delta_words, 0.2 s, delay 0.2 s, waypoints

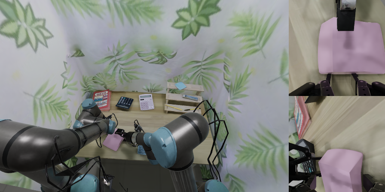R -154 944 400, -69 64 33, 58 77 -28, 88. L -246 963 448, 23 97 -11, -44 0 -90, 41. Camera 986, 2 77 63, 100 -2 0

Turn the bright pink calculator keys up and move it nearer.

R right 1 up 11 near 2 tipaway 0 close 5 L right 12 down 1 near 7 tipaway 0
